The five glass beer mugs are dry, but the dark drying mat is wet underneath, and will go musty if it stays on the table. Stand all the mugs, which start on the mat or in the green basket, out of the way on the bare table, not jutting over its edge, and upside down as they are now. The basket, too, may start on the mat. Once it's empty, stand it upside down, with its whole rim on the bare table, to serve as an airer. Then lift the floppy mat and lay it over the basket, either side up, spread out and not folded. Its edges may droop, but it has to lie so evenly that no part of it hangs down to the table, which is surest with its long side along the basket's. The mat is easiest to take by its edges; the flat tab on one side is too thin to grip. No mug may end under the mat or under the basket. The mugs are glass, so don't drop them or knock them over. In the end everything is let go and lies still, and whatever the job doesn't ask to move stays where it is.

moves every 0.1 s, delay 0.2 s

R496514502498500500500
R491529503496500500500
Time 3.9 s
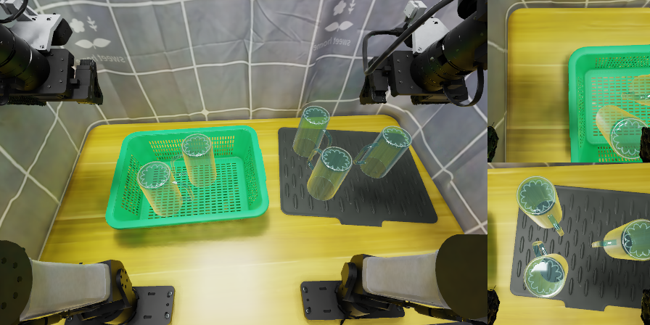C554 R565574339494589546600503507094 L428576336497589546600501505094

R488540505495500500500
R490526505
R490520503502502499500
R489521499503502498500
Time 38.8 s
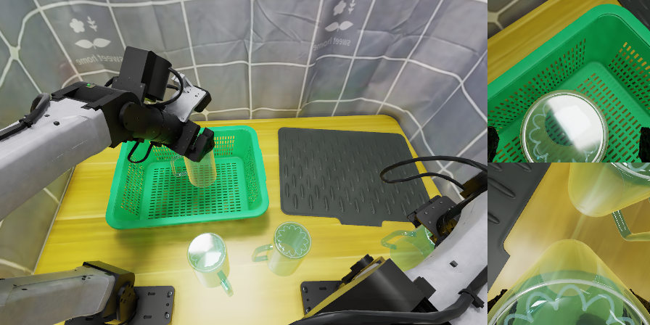C554 R597621291528594516551499414071 L477608345535579551582500443093

R503508504
R503508504
R504505505
R504502505
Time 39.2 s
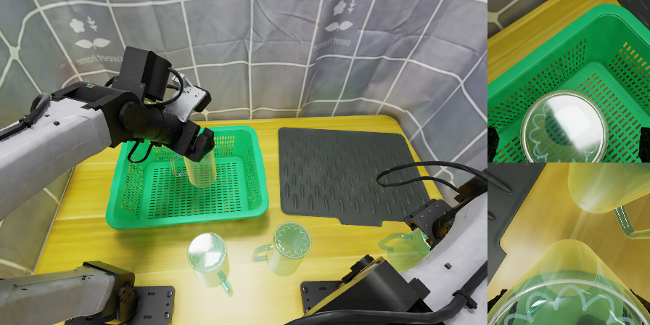C554 R597623291528595516552499414071 L477608345535579551582500443093

R504501504
R503501504
R502501504
R502501504
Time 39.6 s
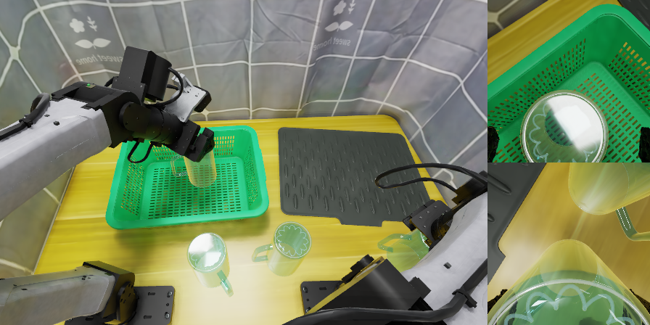C554 R597624291529594517552499414071 L477608345535579551582500443093

R502501503
R502500502
hold
hold
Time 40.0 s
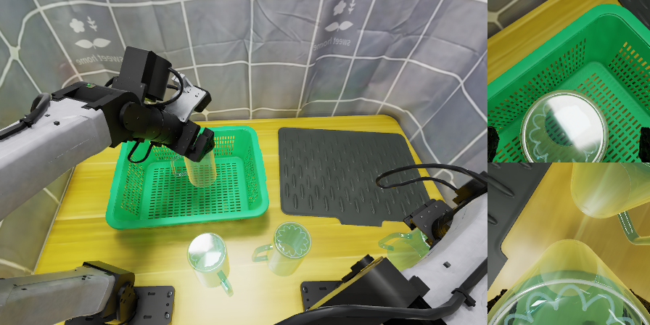C554 R597624292529594518553500415071 L477608345535579551582500443093

hold
hold
hold
hold
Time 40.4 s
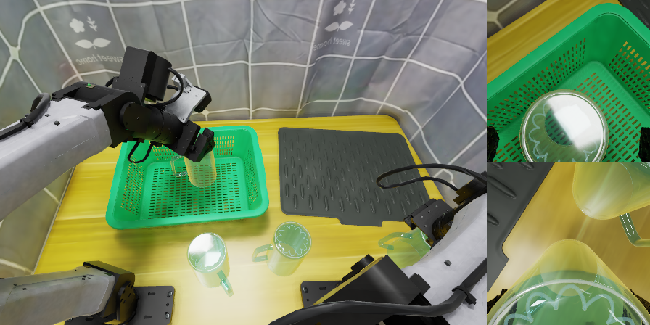C554 R598624292529594519553501415071 L477609344535579551582500443093

R500499500500500500523 L500510506
R500499500500500500523 L500520513
R500499500500500500515 L500529512
L501533509
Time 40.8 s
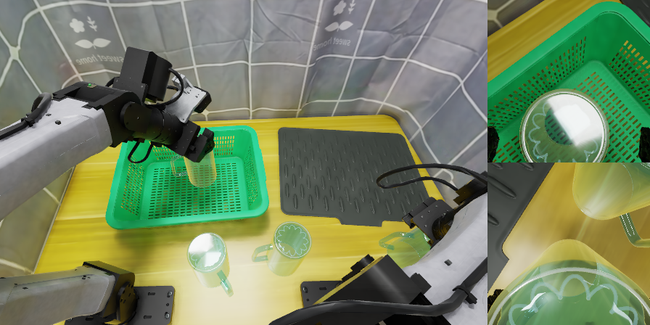C554 R598624292529594519553501415085 L476610345535580550582500443093

R495485498 L502529502503500499494
R491471496 L502522502504500498494
R487457494 L502516502505500498493
R486464493 L502512502505500498500
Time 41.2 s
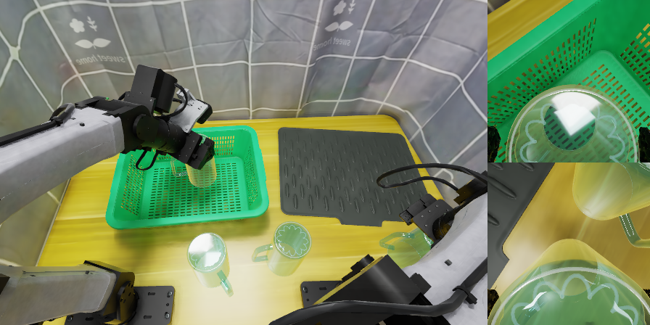C554 R598623292529594519553501415093 L476619346534581548583499444089

R489469499499499503500 L501507501504500499500
R493472505499498504500 L501503500504500499500
R498468512500497504500 L500501499503500499500
R502477524503494504500 L500502498
